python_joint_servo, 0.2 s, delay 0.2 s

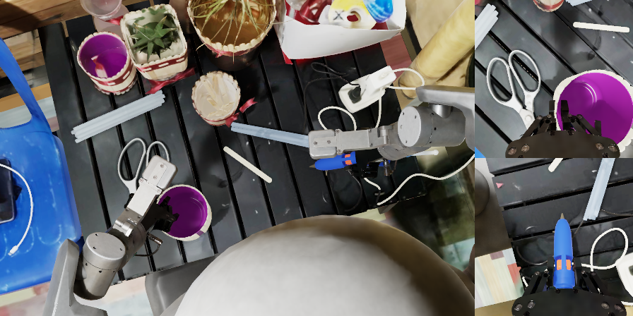R joints 45 69 -98 -110 29 31 19, 240 -230 98, 8 30 -95, 96 -27 -1, 25. L joints 22 30 22 -112 7 45 -28, 277 118 99, 35 -39 -85, -75 -66 0, 7. Camera 125 27 1267, 15 -5 -99, -32 -95 0
right.servo_j([0.782, 1.205, -1.709, -1.913, 0.498, 0.534, 0.324])
right.gripper.move(0.025)
left.servo_j([0.378, 0.519, 0.379, -1.956, 0.120, 0.786, -0.493])
left.gripper.move(0.007)

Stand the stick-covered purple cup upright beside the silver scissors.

right.servo_j([0.779, 1.210, -1.715, -1.913, 0.493, 0.526, 0.325])
right.gripper.move(0.000)
left.servo_j([0.379, 0.519, 0.377, -1.956, 0.117, 0.786, -0.493])
left.gripper.move(0.000)
